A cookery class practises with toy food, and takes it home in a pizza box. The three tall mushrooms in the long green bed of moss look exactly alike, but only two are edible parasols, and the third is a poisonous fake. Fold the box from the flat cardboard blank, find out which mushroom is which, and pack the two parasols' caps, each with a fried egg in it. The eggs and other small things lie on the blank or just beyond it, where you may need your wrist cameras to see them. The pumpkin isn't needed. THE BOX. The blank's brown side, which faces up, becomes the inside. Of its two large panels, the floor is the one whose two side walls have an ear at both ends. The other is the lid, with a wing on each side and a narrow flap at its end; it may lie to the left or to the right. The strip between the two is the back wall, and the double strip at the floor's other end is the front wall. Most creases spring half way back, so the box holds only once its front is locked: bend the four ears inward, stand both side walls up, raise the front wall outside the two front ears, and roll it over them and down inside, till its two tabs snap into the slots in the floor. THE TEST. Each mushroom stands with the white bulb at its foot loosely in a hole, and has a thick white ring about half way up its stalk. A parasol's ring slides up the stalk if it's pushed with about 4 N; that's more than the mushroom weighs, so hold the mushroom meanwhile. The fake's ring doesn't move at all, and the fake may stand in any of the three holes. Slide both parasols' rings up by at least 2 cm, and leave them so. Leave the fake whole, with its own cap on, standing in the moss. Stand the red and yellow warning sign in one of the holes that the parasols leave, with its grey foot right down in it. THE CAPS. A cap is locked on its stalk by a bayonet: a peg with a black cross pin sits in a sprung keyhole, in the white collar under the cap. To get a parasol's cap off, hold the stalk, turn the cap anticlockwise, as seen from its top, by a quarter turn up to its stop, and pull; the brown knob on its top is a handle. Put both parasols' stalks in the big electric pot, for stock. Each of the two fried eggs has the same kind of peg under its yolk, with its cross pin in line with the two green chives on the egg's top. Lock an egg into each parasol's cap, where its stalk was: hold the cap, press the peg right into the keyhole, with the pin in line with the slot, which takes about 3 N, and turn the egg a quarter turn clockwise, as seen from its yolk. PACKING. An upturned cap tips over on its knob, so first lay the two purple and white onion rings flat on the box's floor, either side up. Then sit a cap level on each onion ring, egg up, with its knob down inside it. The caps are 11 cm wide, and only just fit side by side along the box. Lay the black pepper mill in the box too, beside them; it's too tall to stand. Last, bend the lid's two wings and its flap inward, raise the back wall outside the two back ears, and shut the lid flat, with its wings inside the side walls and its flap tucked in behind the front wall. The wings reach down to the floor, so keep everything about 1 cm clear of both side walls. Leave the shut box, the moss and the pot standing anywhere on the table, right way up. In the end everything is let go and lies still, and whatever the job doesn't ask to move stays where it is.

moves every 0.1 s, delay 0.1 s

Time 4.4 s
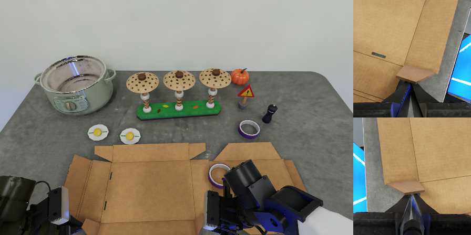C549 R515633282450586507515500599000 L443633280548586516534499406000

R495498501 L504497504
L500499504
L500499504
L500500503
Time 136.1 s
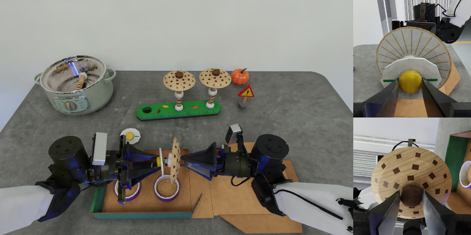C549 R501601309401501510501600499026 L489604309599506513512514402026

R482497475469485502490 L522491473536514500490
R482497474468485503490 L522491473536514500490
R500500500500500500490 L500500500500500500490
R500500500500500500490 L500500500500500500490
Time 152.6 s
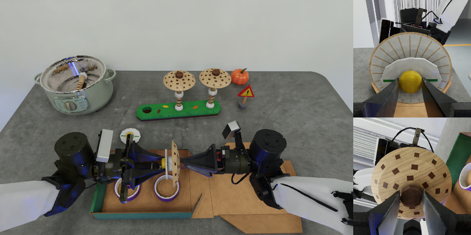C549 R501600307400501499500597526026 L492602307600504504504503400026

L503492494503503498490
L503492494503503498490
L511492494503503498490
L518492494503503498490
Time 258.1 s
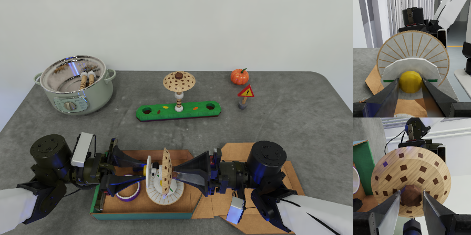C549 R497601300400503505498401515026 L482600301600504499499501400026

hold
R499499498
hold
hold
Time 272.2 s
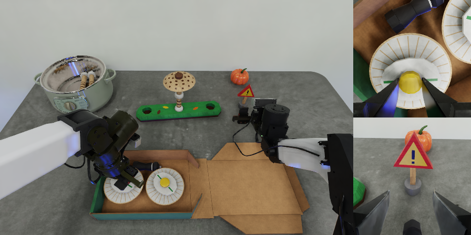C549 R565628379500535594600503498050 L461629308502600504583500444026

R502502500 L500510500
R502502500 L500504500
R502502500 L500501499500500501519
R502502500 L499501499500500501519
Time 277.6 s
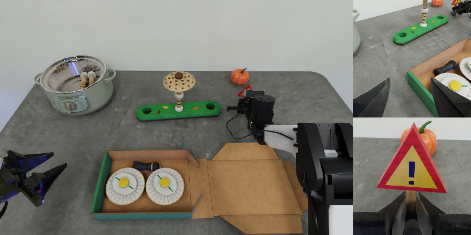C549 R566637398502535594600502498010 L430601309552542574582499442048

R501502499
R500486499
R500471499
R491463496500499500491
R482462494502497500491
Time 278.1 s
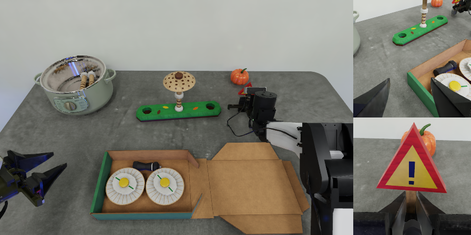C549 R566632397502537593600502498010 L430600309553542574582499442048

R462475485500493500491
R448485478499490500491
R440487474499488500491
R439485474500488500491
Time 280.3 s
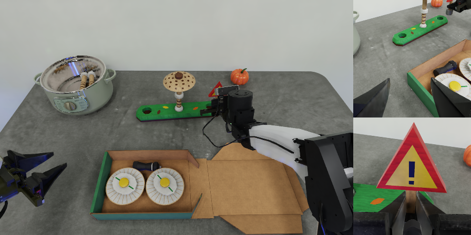C549 R533622382482540590598501519010 L430600309553542574582499442048

R497502524504500501491
R497508527504500501491
R497509524503500501491
R498507516503500501491
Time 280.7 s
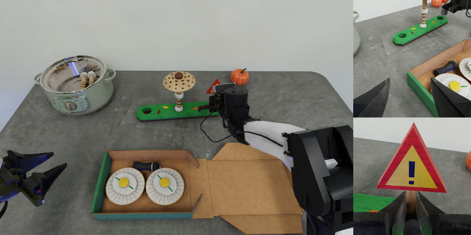C549 R533625391482537591598501519010 L430600309553542574582499442048

R498507508
R499503503
R499498502
R499495503
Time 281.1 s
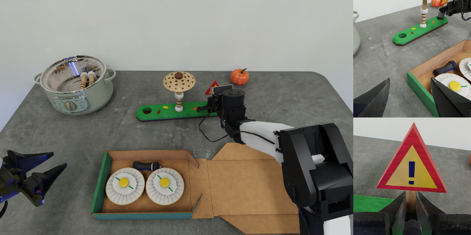C549 R532628393482537591598501518010 L430600309553542574582499442048

R499495502
R499496502
R499496502
R499496502
R499497501
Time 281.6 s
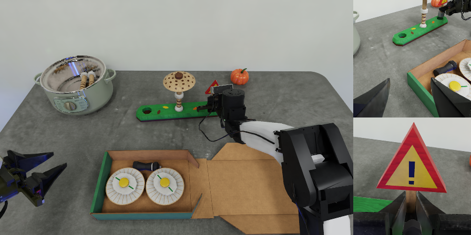C549 R532628393482536592598501518010 L430600309553542574582499442048

R500497501
R500497501
R499496502
R499495502
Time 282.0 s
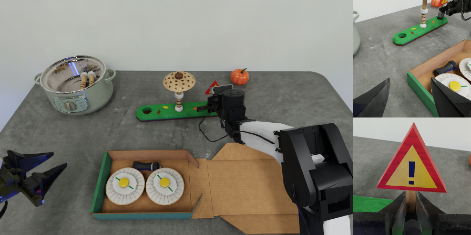C549 R532628393482536592598501518010 L430600309553542574582499442048

R499496502
R500497501
R499496501
R499496502
R499496502
R499496502
R500497501
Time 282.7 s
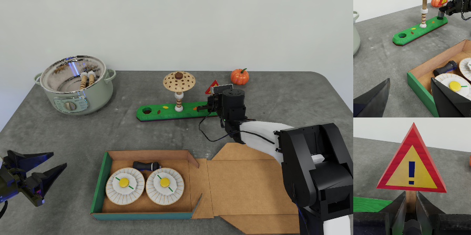C549 R532628393482536592598501518010 L430600309553542574582499442048

R500497501
R498503501
R497508502
R497514502
R497514501
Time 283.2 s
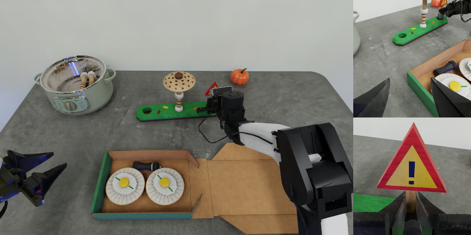C549 R532631393482536592598501519010 L430600309553542574582499442048

R499508501
hold
R500497501
R500497501
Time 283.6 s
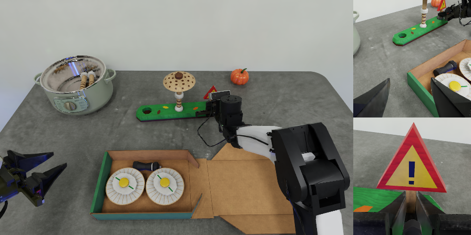C549 R531634393482536592598501519010 L430600309553542574582499442048

R500497501
R500497501
R500497502
R500497501
R500498501
hold
R500498501
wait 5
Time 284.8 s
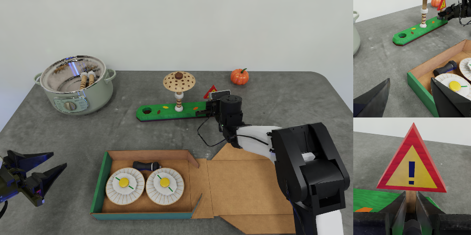C549 R531634393482535592598501519010 L430600309553542574582499442048

hold
R500504500 L517504496499504503500
R500508500 L534508492497508505500
R500507500499500500531 L551514487495511507500
R500504500499500500531 L561519485494512509500
R504495482499500500523 L565520484494513510500
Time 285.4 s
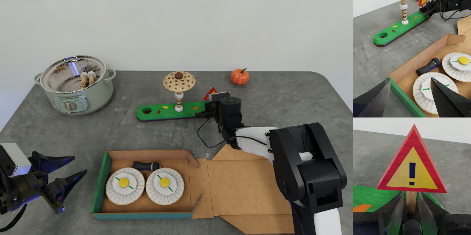C549 R531635393482535592598501519035 L449604305560550563571504430048

R508490463499500500505 L564519486494513510500
R512483456498495497500 L565516487495512510500
R514478457498490495500 L566517486496513510500
R515489462493481490500 L566517486496513510500
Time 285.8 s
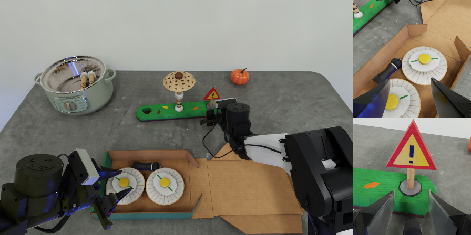C549 R536630378479538590597499523039 L475611298563563546554506416048

R515500468488475486500 L566517486496513510500
R515506469485470483500 L566517485495513510500
R514508467484469483500 L565519484494514511500
R513508466485469484505 L565519484494514511500
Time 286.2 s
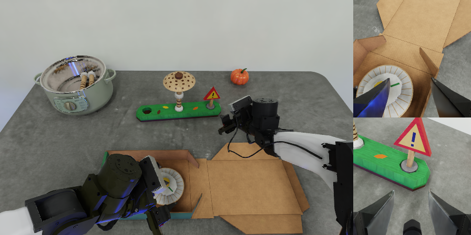C549 R543629369463553577586489549039 L499617294562572531539507408048

R513509466485469484505 L564521483495514511500
R513507466485470484500 L564522482494515512500
R513507465485470485500 L563522481494515512500
R513510462483470485500 L558522481494515512500
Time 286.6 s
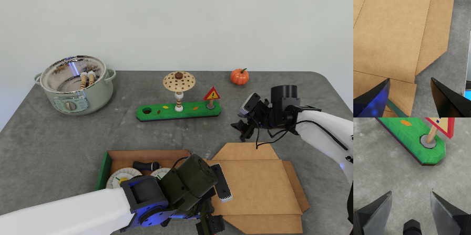C549 R551629359454575548556482581044 L530623288556582514518504402048

R515509461483470486500 L552523481494515511500
R516508460482469485505 L539520485495512510500
R518507460482469484505 L529518487495509509500
R514505464484474487500 L512513491496505506500
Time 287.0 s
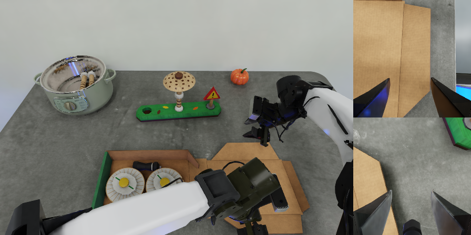C549 R558631349460590517521491597048 L549628283549587502503501400048

R511504468487479490500 L500511494497503504500
R505502478491488496500 L497507497498502502500
R500501486494494499500 L499506499
R497501491496498501500 L498507499
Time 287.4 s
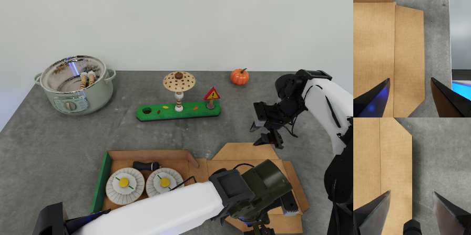C549 R562632343467594503503498600048 L549629282547588500501499400048

R497500492497499502500 L498507499
R497500492497500502500 L498507499
R497499493497500502500 L498507499
R497498494497500502500 L498507499
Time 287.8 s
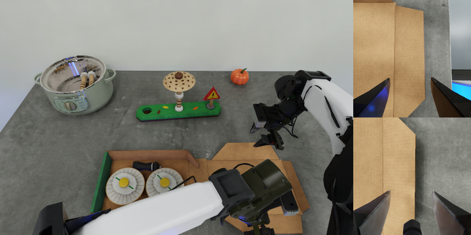C549 R562633343467594502502498600048 L549629282547588500501499400048

R497498494497500502500 L498507499
R497499492497500502500 L498507499
R497500492497499502500 L498507499
R497499493497499502500 L498507499
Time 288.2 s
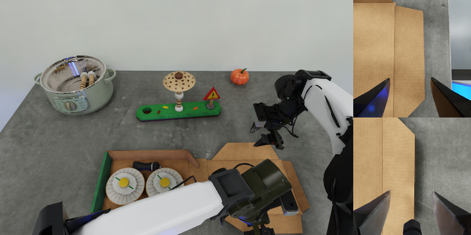C549 R562632343467594502502498600048 L549629282547588499501499400048

R497498494497500502500 L499505499
R497499493497500502500 L500502499
R497500492497500502500
R497500493497500502500
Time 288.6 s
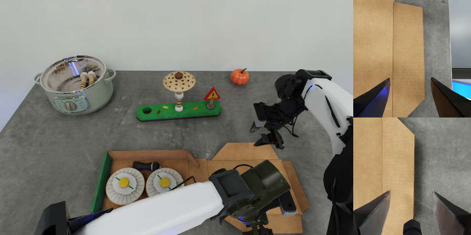C549 R562632343467594502502498600048 L549630282547589499501498400048

R497499494497500502500
R497498494497500502500
R497499493497500502500
R497500492497500502500
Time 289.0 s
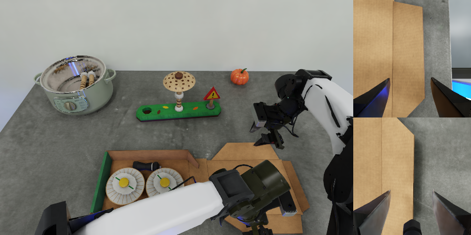C549 R562632343467594503502497600048 L549630282546589499501498400048

R497500493497500502500
R497498494497500502500
R497498494497500502500
R497500492497500502500
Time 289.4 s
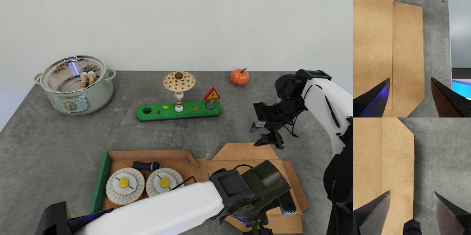C549 R562632343467594503502497600048 L549630282546589499500498400048

R497500492496500502500
R497499494497500502500
R497499493497500502500
R497500492497500502500
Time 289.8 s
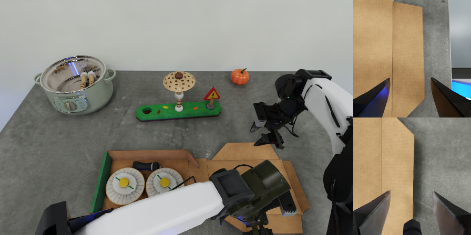C549 R562632343467594502502498600048 L549630282546589499500498400048

R497499493497500502500
R497498494498500502500
R497498494497500502500
R497498494497500502500
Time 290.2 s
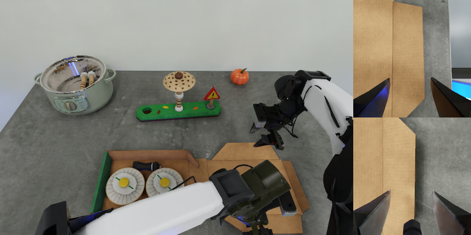C549 R562632343467594503502498600048 L549630282546589499500498400048

R497498493497500502500
R497500492497500502500
R497500492497500502500
R497498494497500502500
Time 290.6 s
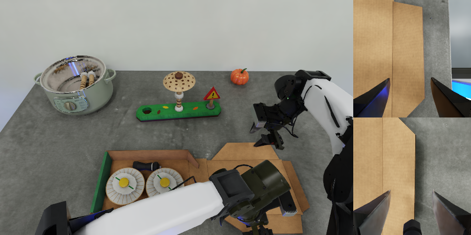C549 R562633343467594502502498600048 L549630282546589499500498400048

R497497494498500502500
R497499493497500502500
R497499493497500502500
R497498494497500502500
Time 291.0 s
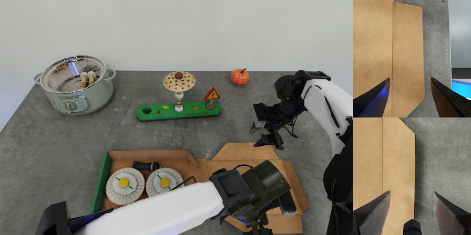C549 R562632343467594503502498600048 L549630282546589499500498400048

R497499493497500502500
R496499492497500502500
R497499492497500502500
R497498494497500502500
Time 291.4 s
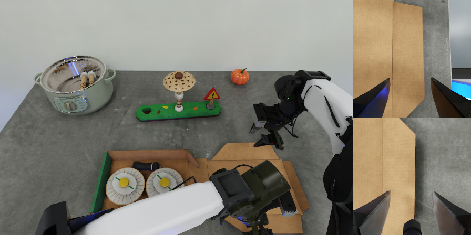C549 R562633343467594502502498600048 L549630282546589499500498400048

R497497494498500502500
R497499493497500502500
R497499493497500502500
R497498494497500502500
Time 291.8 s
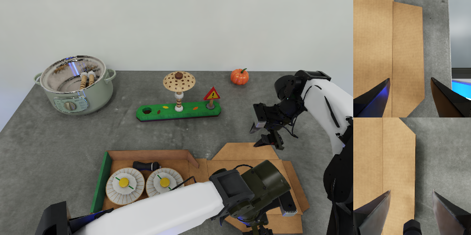C549 R562633343467594503502498600048 L549630282546589499500498400048

R497499493497500502500
R497499493497500502500
R497499493497500502500
R497499493497500502500
R497499493497500502500
R497499493497500502500
R496510491497500502500 L500511500
R495520489496499502500 L499522499
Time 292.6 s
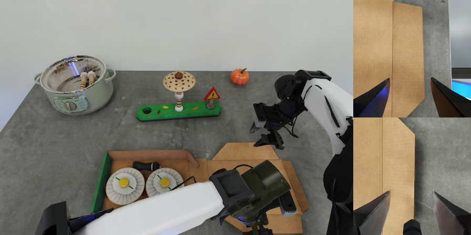C549 R562634342467594502502499600048 L549631282546589499500498400048

R494526491497499502500 L500528498
R494526494498499502500 L502527499
R495518491 L503519503
R496509489 L502512506
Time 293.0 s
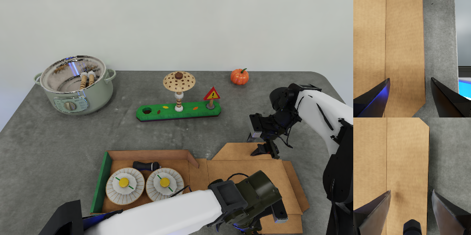C549 R561643339467594499501502600048 L548641281545589498500498400048

R496493486 L502501511
R496482484 L501494516
R496481479503500502476 L500489519499499500484
R496485476506500502476 L501485522499499500484
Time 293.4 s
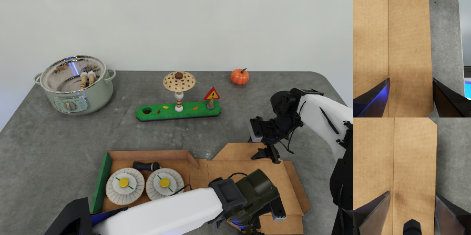C549 R561640335467594503501498600039 L550641282546589495498495400043

R495492477509500503474 L500489527496498500471
R495499478511499502486 L498496531494497501479
R496500487507499502493 L495503521496497502475
R497499494 L492505508499497503485
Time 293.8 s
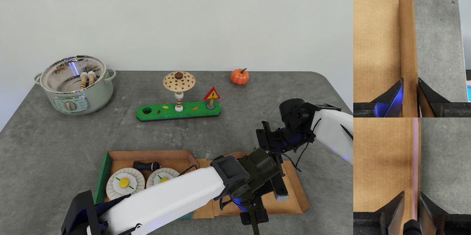C549 R560639329467593516501483599014 L551637289548587488499487401004

R497483497498500503505 L495503503501498502500
R498466499498500502505 L496503501
R508467491497499505500 L496503501
R518477481495499507500 L496503501
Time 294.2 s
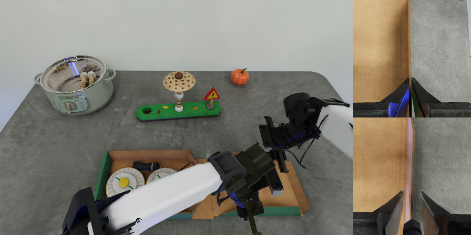C549 R561629330465592517501483598018 L550637290548587489500488401002

R537491468491499511493 L496503501
R548497460490498514493 L496503501
R553501455490498516491 L496503501
R553501454490497517494 L496503501
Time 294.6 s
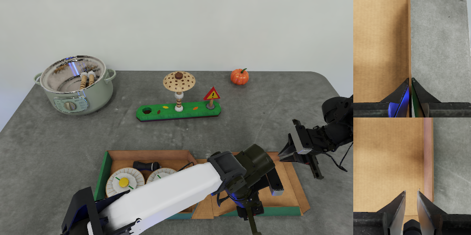C549 R582628318454589508505494600008 L550637290548587489500488401002

R538505463492496515492 L496503501
R526511471494496512500 L497503501
R508519484497497508500 L497503501
R500527491498498505500 L497502501
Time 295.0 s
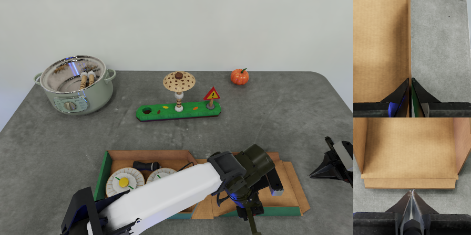C549 R595634308443582501502501600000 L550637290548587489500488401002

R495517496499499503500 L497502501
R496505498 L497502501
R496497499 L497502501
R495496498 L497502501
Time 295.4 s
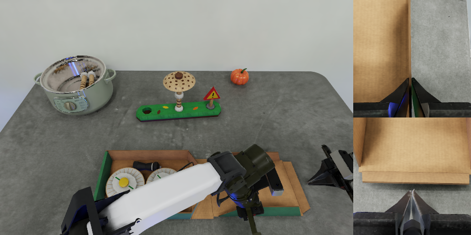C549 R595639308443582500501501600000 L550637290548587489500488401002

R495496497 L497502501
R495496497 L497502501
R495496497 L498502501
R494497497 L499502502
R494497497 L499501502
R495496498 L499501502
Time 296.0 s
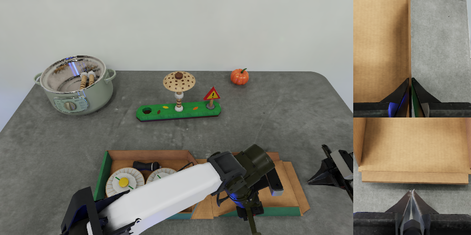C549 R595639308443582500501501600000 L550637290548587489500488401002

R496496498 L499502501
R496497498 L499502501
R496497498 L499501502
R496497498 L499501502
R496497498 L499501501
R496497498 L499501501
R497497498 L499501502
R498498499 L499501502
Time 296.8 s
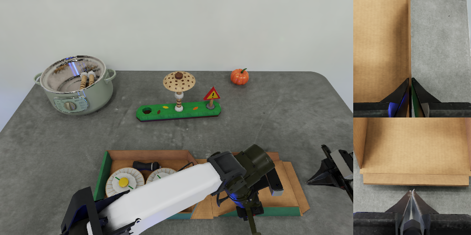C549 R594638308441581499501502600000 L550637290547587489500488401002

L499501501
L499501502
R498508500 L499501502
R497516501501499499500 L499501501
R492511502
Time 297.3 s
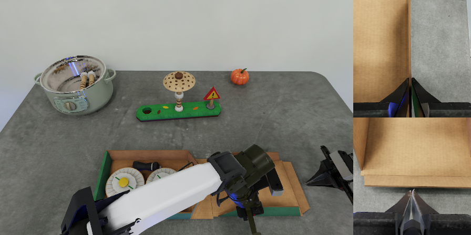C549 R593640307441581499501502600000 L550637290547587489500488401002

R488503503 L499501502
R485495502 L499501501
R483493502 L499501501
R494488504 L500501501
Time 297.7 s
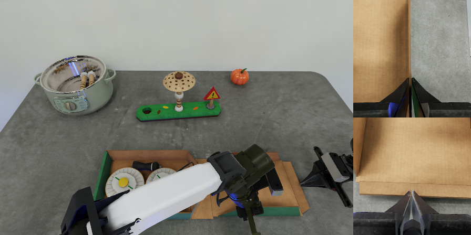C549 R589640308443582500500500600000 L550637290547587489500488401002

R507483506 L499502501
R515482506 L497494501500500494499
R515484503 L494485501500500488499
R508492500 L493475501500500480499
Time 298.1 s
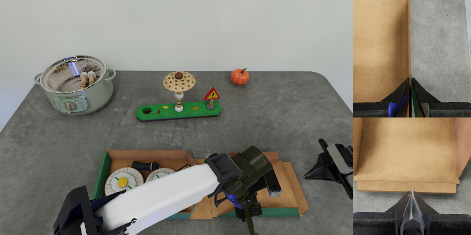C549 R593633311442582501501499600000 L548636289550586489498488401002

R503498497 L494466504500499473499
R500489498 L494461505501499469499
R500476499499501499500 L493459504501499468499
R484468504501504502500 L491461504501499468499
